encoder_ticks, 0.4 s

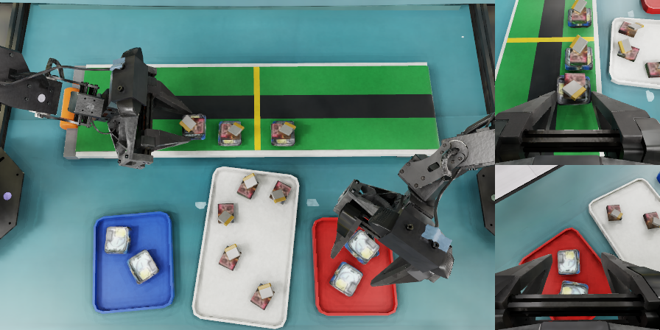R joints -4 -6 54 75 38 -120, -104 -149 93, -56 45 -69, 59 80 4, 56. L joints 29 5 57 46 -31 -24, 117 106 60, 3 -80 -60, -100 -3 -1, 42. Camera -133 0 685, 28 0 -96, 0 -100 0
2005,1978,2666,2906,2481,688,56,2373,2101,2701,2571,1697,1772,42

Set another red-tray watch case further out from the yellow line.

1994,2021,2694,2961,2512,583,58,2369,2140,2704,2521,1657,1825,0
